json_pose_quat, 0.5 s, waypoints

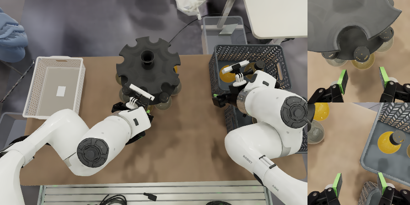R 566 -285 152, 47 10 -87, 36 -93 9, 72. L 507 50 150, 53 -23 -82, -42 -91 -2, 64. Camera 292 -5 862, 32 0 -95, -1 -100 0
{"right": {"position": [0.566, -0.285, 0.152], "rotation": [0.004, -0.950, -0.186, -0.251], "gripper": 0.072}, "left": {"position": [0.507, 0.050, 0.150], "rotation": [0.058, 0.930, -0.209, 0.297], "gripper": 0.064}}

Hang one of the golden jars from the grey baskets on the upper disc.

{"right": {"position": [0.605, -0.311, 0.168], "rotation": [0.003, -0.960, -0.132, -0.245], "gripper": 0.068}, "left": {"position": [0.506, 0.083, 0.206], "rotation": [0.068, 0.927, -0.267, 0.254], "gripper": 0.065}}
